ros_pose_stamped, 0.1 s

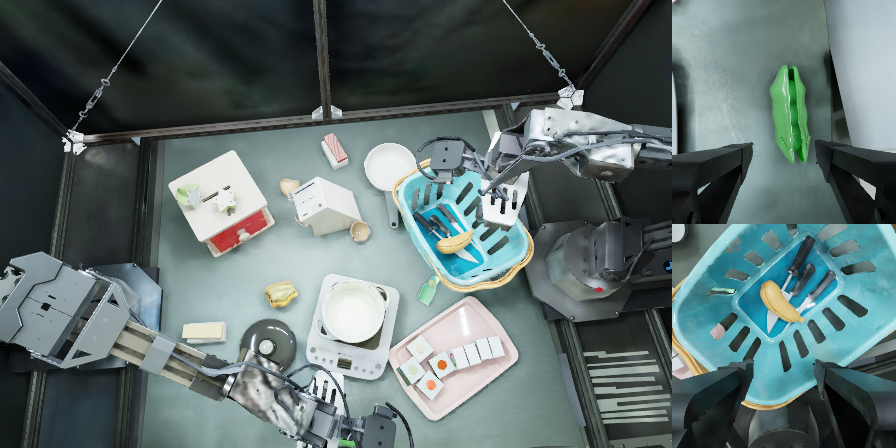R 80 -251 203, 1 0 -100, 94 -35 1, 44. L -241 51 69, -15 -15 -98, -96 27 10, 46. Camera -202 22 878, 38 -2 -93, -9 -100 -2
right_pose: {position: {x: 0.0798, y: -0.2513, z: 0.2032}, orientation: {x: 0.822, y: 0.570, z: 0.006, w: 0.002}}
right_gripper: {position: 0.0444}
left_pose: {position: {x: -0.2408, y: 0.0511, z: 0.0695}, orientation: {x: 0.606, y: -0.788, z: 0.016, w: 0.107}}
left_gripper: {position: 0.0457}

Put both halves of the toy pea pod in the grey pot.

right_pose: {position: {x: 0.0798, y: -0.2514, z: 0.2032}, orientation: {x: 0.822, y: 0.570, z: 0.006, w: 0.002}}
right_gripper: {position: 0.0449}
left_pose: {position: {x: -0.2450, y: 0.0490, z: 0.0688}, orientation: {x: 0.604, y: -0.788, z: 0.019, w: 0.116}}
